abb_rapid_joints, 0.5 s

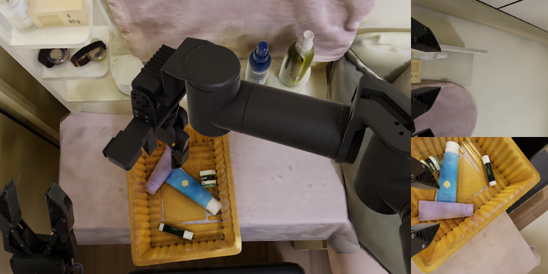R joints -65 -10 85 -80 11 12 86, 357 96 89, -27 7 -96, 53 84 -9, 51. L joints 32 33 -13 -99 -18 -77 46, 255 244 345, 68 -8 72, -12 -99 0, 55. Camera 165 -4 950, 25 1 -97, -2 -100 -2
T_ROB_R: MoveAbsJ [-65.0,-9.8,84.8,-79.5,10.7,11.9,85.9], vmax, fine, tool0;
T_ROB_R: g_MoveTo 51.2;
T_ROB_L: MoveAbsJ [32.2,32.7,-12.6,-98.9,-18.0,-76.7,45.5], vmax, fine, tool0;
T_ROB_L: g_MoveTo 54.5;

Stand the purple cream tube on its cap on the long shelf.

T_ROB_R: MoveAbsJ [-61.4,-7.6,87.7,-75.4,12.8,10.5,81.9], vmax, fine, tool0;
T_ROB_R: g_MoveTo 47.2;
T_ROB_L: g_MoveTo 54.3;
